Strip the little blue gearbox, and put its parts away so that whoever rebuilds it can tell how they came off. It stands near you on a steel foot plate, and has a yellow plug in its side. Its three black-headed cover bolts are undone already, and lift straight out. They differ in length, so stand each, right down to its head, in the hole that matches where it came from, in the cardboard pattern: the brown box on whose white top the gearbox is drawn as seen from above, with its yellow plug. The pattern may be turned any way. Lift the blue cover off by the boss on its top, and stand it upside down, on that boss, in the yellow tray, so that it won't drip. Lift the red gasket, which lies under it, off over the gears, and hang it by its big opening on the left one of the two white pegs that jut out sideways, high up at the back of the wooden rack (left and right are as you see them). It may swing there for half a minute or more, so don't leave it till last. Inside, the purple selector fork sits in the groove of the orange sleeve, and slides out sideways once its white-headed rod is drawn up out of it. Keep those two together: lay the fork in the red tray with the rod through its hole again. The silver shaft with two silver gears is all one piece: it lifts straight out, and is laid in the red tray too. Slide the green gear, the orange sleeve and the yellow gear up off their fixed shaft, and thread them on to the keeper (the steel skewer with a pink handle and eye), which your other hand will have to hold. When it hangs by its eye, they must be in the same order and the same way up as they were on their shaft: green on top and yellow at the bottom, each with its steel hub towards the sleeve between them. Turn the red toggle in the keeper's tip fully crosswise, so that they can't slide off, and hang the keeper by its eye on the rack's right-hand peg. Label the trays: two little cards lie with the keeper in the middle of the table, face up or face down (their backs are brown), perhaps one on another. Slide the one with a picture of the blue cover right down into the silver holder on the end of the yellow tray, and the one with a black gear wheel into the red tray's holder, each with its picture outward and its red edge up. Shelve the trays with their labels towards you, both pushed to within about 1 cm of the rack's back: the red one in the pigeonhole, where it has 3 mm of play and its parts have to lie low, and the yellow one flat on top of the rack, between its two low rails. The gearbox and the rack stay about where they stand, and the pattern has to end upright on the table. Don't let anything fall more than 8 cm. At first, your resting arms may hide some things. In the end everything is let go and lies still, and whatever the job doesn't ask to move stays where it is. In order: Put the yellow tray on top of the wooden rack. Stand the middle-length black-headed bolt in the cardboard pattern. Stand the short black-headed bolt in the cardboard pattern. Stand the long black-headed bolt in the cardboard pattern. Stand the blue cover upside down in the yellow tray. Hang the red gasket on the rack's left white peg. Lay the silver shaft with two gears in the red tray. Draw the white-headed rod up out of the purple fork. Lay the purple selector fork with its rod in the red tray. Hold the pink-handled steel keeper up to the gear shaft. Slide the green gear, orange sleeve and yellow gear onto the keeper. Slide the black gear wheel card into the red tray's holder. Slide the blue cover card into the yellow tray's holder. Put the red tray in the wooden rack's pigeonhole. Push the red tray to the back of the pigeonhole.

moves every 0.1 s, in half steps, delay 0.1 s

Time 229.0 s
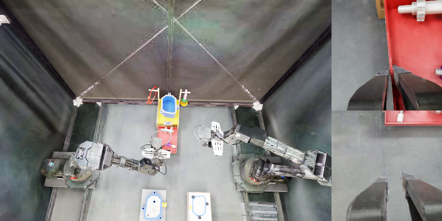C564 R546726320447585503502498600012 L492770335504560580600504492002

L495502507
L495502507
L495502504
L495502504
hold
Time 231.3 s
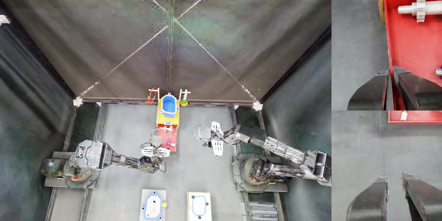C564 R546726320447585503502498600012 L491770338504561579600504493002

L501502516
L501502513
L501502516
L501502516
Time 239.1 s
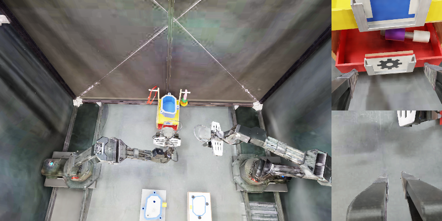C564 R546726320447585503502498600012 L507772355505552585600502493073

L498504513
L498504506
L498504503
L498502503
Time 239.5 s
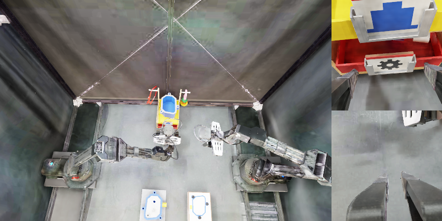C564 R546726320447585503502498600012 L507772357505552585600502493073

L498502503
L498504503
L499502504
L499500504
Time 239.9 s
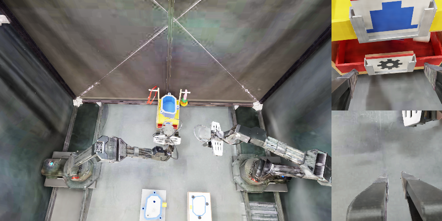C564 R546726320447585503502498600012 L507772357505552585600503493073

hold
hold
hold
hold
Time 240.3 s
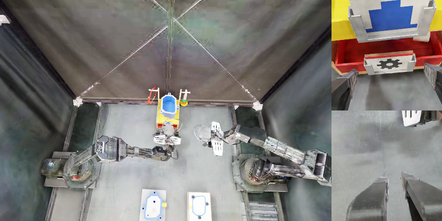C564 R546726320447585503502498600012 L507772357505552585600503492073

hold
hold
hold
L498500503
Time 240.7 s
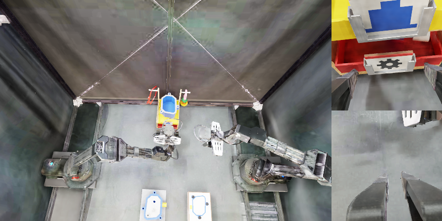C564 R546726320447585503502498600012 L507772357505552585600503492073

hold
hold
hold
hold
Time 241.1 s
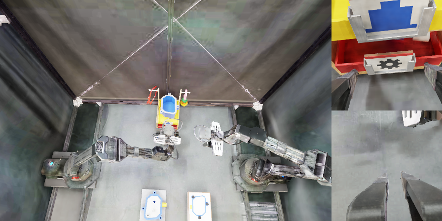C564 R546726320447585503502498600012 L507772357505552585600503492073

hold
L503502492
L505502493
L506500499
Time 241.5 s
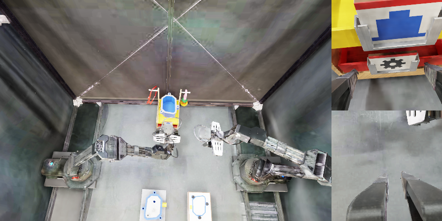C564 R546726320447585503502498600012 L506772359504552585600503494073

L506500502
L505500506
L504500512
L504498512
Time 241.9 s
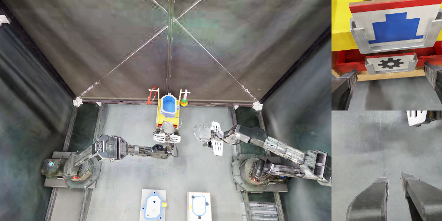C564 R546726320447585503502498600012 L507773359504552585600503493073

L503500517
L500500500
L500500500
hold
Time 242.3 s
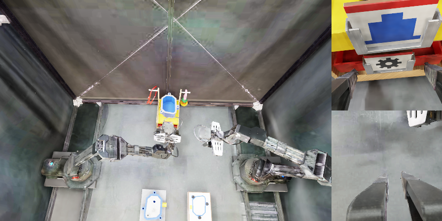C564 R546726320447585503502498600012 L507773359505552585600503492073

hold
hold
L500490486
L500484473
L499468446
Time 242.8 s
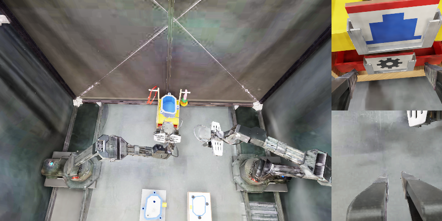C564 R546726320447585503502498600012 L507773359504552585600504493073

L499452421
L504448422
L502456438
L498474464
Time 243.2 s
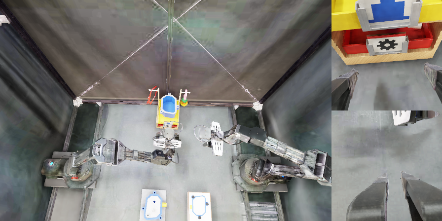C564 R546726320447585503502498600012 L507768350503551586600504494073

L497480480
L498484486
L499484487
L499484487
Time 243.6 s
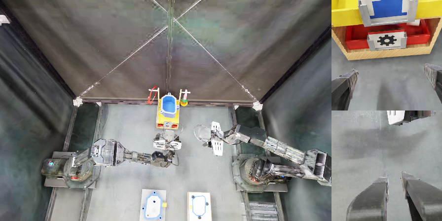C564 R546726320447585503502498600012 L507767348503551586600504494073

L499484487
L500488490
L501494491
L501498496
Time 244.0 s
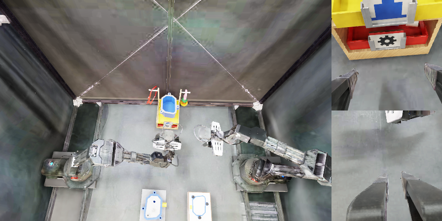C564 R546726320447585503502498600012 L506765347504552586600503493073

hold
hold
hold
hold
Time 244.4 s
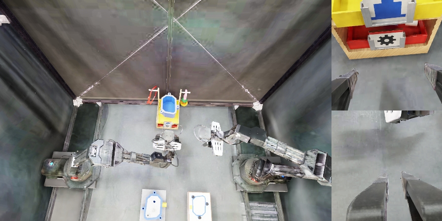C564 R546726320447585503502498600012 L507765347504552586600503493073

hold
hold
hold
hold
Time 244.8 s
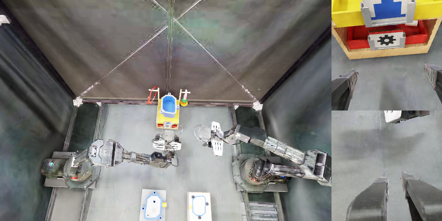C564 R546726320447585503502498600012 L507765347504552586600504493073

hold
hold
hold
hold
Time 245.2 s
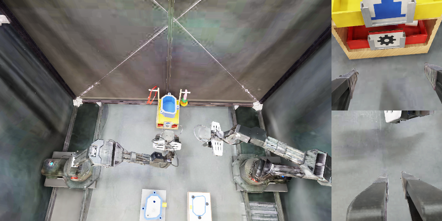C564 R546726320447585503502498600012 L507765347504552586600504493073

done
